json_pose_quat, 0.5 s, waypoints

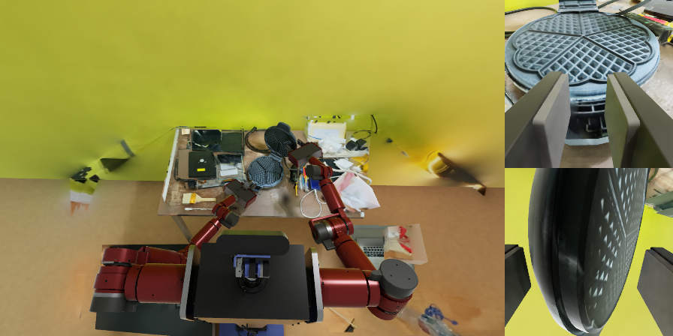R 739 -204 193, 81 46 -36, -50 87 -2, 66. L 560 11 74, 71 -57 -41, -63 -78 -2, 20. Camera -125 0 1342, 53 1 -85, 2 -100 0
{"right": {"position": [0.739, -0.204, 0.193], "rotation": [0.551, -0.217, 0.794, 0.138], "gripper": 0.066}, "left": {"position": [0.560, 0.011, 0.074], "rotation": [0.175, 0.789, -0.285, 0.515], "gripper": 0.020}}

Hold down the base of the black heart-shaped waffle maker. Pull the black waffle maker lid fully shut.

{"right": {"position": [0.747, -0.199, 0.191], "rotation": [0.550, -0.217, 0.794, 0.139]}, "left": {"position": [0.558, 0.005, 0.061], "rotation": [0.181, 0.791, -0.277, 0.514]}}
